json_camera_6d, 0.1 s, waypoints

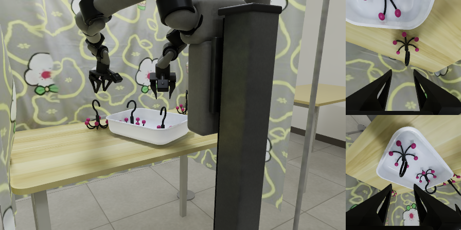R -40 -77 1091, -1 84 54, -100 1 -4, 51. L -342 -119 1259, -22 89 40, -53 24 -81, 51. Camera 392, 0 -97 -25
{"right": {"position": [-0.040, -0.077, 1.091], "rotation": [0.036, 0.539, -0.842, -0.999, 0.012, -0.035], "gripper": 0.051}, "left": {"position": [-0.342, -0.119, 1.259], "rotation": [0.822, 0.390, -0.415, -0.527, 0.242, -0.815], "gripper": 0.051}}

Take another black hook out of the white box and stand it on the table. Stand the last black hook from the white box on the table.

{"right": {"position": [-0.040, -0.078, 1.091], "rotation": [0.028, 0.537, -0.843, -1.000, 0.012, -0.026], "gripper": 0.052}, "left": {"position": [-0.311, -0.121, 1.251], "rotation": [0.923, 0.288, -0.257, -0.337, 0.277, -0.900], "gripper": 0.052}}
